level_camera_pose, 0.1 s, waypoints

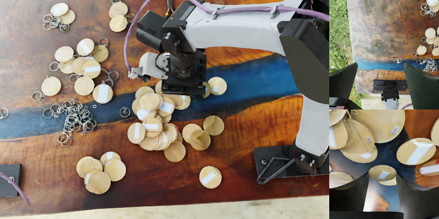R 88 697 310, 7 100 -4, 8 3 100, 50. L -502 403 349, -6 86 51, 100 2 8, 87. Camera 715, 0 94 34, 100 0 0
R522674327507600496508503600050 L375601337494586551600502508087

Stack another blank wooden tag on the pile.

R519669329502600499508501600035
